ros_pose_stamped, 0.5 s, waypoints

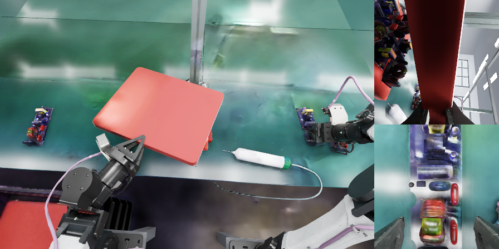R 402 -481 46, 40 4 -91, 9 -100 -1, 64. L 276 137 198, 87 -49 -12, 12 -2 99, 10. Camera 91 0 696, 44 2 -90, 5 -100 0
right_pose: {position: {x: 0.4022, y: -0.4813, z: 0.0459}, orientation: {x: -0.978, y: -0.041, z: -0.206, w: 0.013}}
right_gripper: {position: 0.0636}
left_pose: {position: {x: 0.2758, y: 0.1370, z: 0.1978}, orientation: {x: 0.636, y: 0.392, z: 0.322, w: 0.581}}
left_gripper: {position: 0.0103}

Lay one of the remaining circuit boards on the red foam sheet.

right_pose: {position: {x: 0.4025, y: -0.4808, z: 0.0463}, orientation: {x: -0.978, y: -0.039, z: -0.204, w: 0.013}}
right_gripper: {position: 0.0642}
left_pose: {position: {x: 0.3055, y: 0.0912, z: 0.2005}, orientation: {x: 0.588, y: 0.444, z: 0.412, w: 0.536}}
left_gripper: {position: 0.0000}
